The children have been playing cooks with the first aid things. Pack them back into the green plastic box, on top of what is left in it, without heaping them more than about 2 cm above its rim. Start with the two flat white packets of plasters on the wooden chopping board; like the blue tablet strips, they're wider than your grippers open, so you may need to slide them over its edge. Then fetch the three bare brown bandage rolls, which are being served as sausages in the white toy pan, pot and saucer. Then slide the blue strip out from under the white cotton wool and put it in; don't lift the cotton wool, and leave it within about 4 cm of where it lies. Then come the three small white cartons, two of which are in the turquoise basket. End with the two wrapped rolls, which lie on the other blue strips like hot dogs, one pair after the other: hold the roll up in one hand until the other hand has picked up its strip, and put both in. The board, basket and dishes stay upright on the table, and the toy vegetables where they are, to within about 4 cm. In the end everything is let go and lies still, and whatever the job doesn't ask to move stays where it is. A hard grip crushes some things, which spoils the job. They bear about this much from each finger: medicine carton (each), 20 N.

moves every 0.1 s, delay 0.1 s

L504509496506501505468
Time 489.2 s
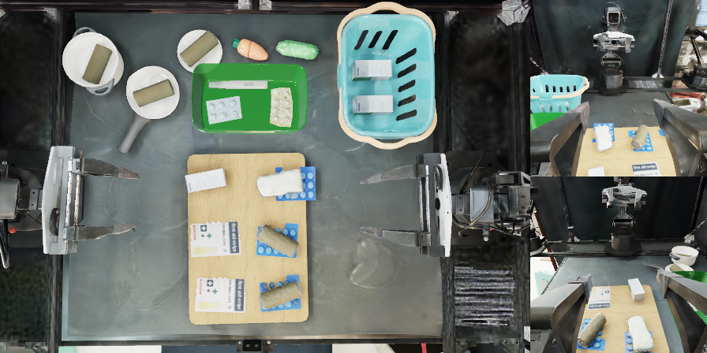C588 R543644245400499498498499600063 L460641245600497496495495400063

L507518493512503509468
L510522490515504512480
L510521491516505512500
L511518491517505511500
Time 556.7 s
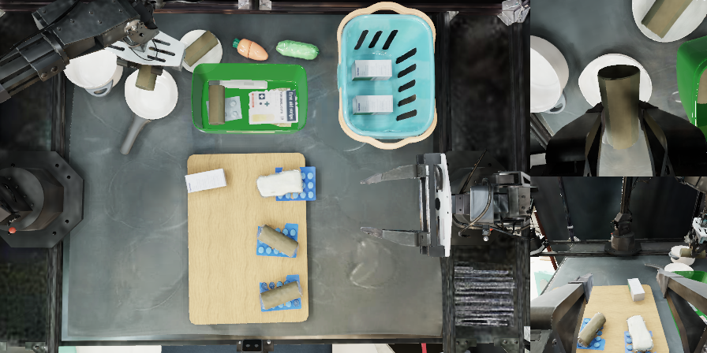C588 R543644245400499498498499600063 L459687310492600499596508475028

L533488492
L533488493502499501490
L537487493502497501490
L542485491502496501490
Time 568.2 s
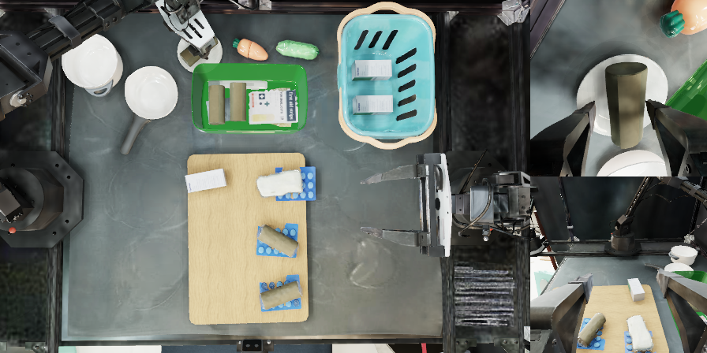C588 R543644245400499498498499600063 L475710328515597483562477425049

L502500498
hold
hold
hold
L500499501500500500471
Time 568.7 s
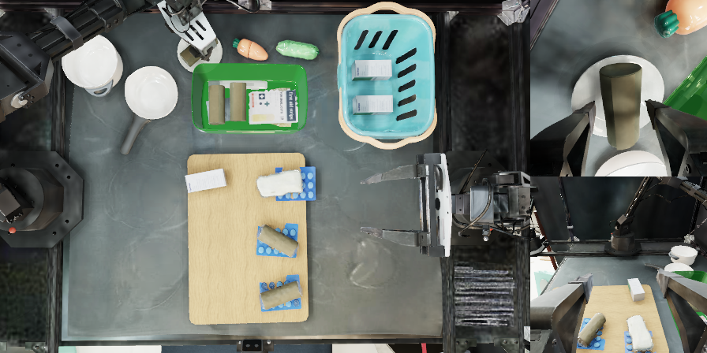C588 R543644245400499498498499600063 L475710327515597483561477424049

L499500501500500500471
L500500500500500500483
L500500500500500500493
L500499500500500500493
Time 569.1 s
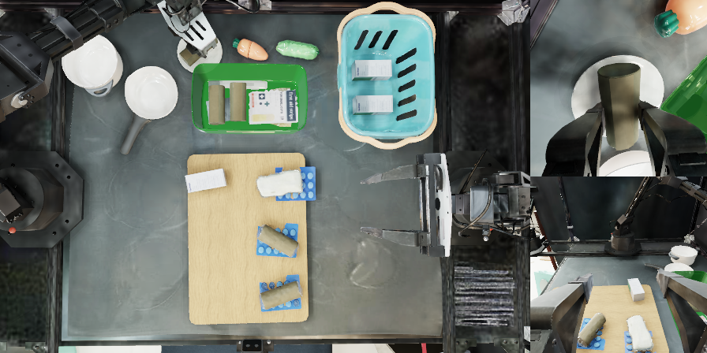C588 R543644245400499498498499600063 L475710327515597483561477424028

L499500501500500500493
L498486502
L496472504
L497452506502494502490
L501434509504488502490
L508430503506483504490
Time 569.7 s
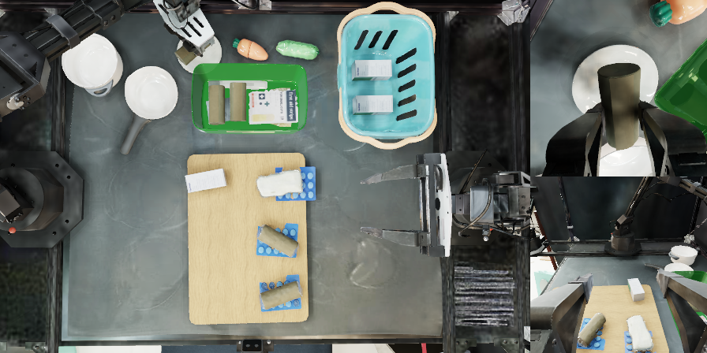C588 R543644245400499498498499600063 L474701327511598481567479429028

L514433495507482505490
L524449483507484504490
L529462477506486503490
L528471478505488502490
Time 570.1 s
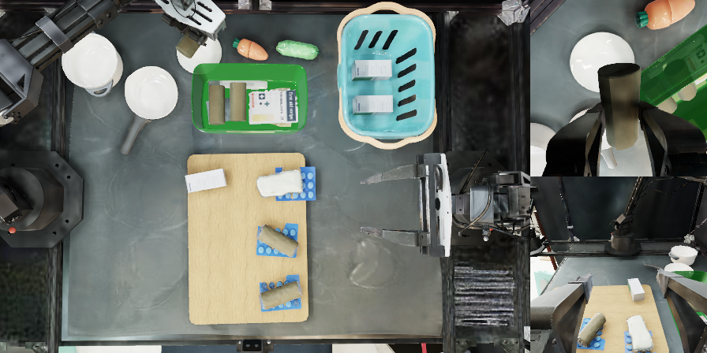C588 R543644245400499498498499600063 L480686322506599488582488444028

L529478478505489502490
L529486478505489503490
L531492476504489503490
L532496474504489504490
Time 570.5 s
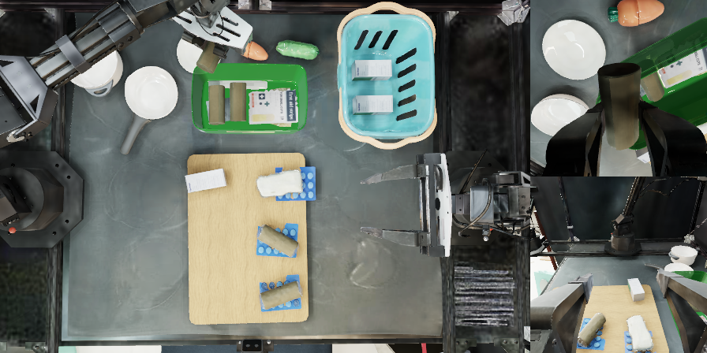C588 R543644245400499498498499600063 L490682314502600492589494455028

L532496474504489504490
L532496473503489504490
L530503475504487504490
L529509476504486504490
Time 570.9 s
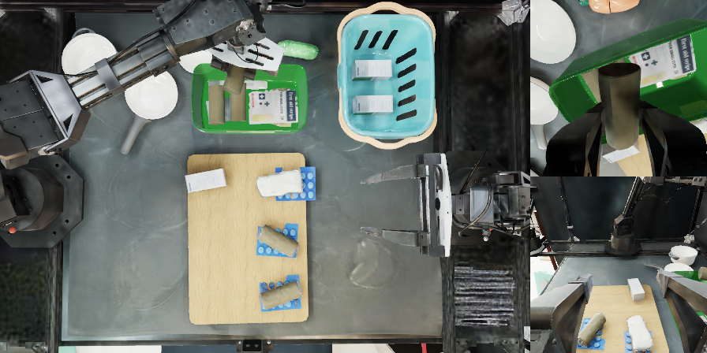C588 R543644245400499498498499600063 L501683304497600495595502469028

L524510481504487503490
L518518487504488504490
L512527493504487504490
L509529496504487504490
